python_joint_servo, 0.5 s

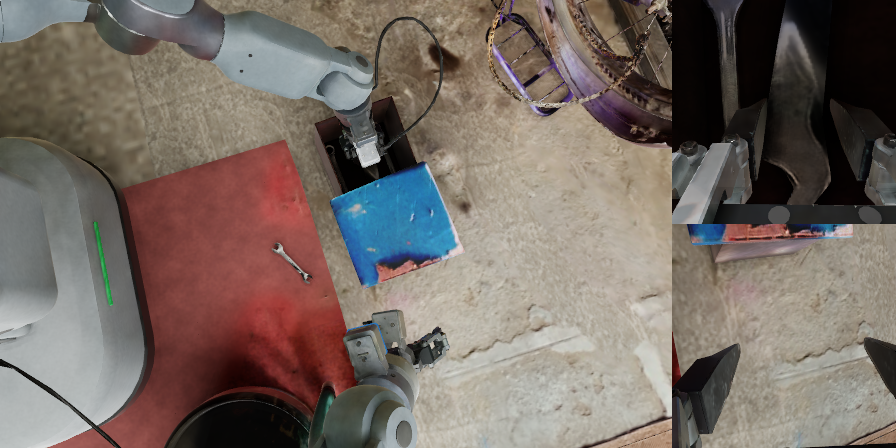R joints 36 33 -102 94 31 -18 -23, 544 -276 283, 40 20 -89, 92 -3 40, 81. L joints 9 -82 63 -18 -15 5 43, 593 111 24, 13 -23 -96, -99 -8 -12, 41. Camera 429 -201 1110, 5 17 -98, 96 -27 0
right.servo_j([0.621, 0.577, -1.777, 1.641, 0.535, -0.307, -0.393])
right.gripper.move(0.081)
left.servo_j([0.155, -1.435, 1.099, -0.323, -0.266, 0.082, 0.755])
left.gripper.move(0.041)

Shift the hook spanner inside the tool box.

left.servo_j([0.159, -1.410, 1.071, -0.404, -0.277, 0.161, 0.621])
left.gripper.move(0.000)
